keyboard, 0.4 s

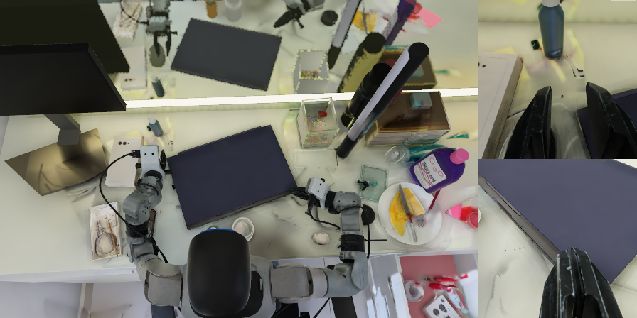R 154 975 274, -85 41 34, 37 2 93, 0. L -252 952 387, -6 50 86, 100 2 6, 24. Camera 1036, -1 93 36, 100 1 0

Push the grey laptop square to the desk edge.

R> d30 f30 w42 k1 e7 l3 L> d12 f44 s33 k11 e11 x24
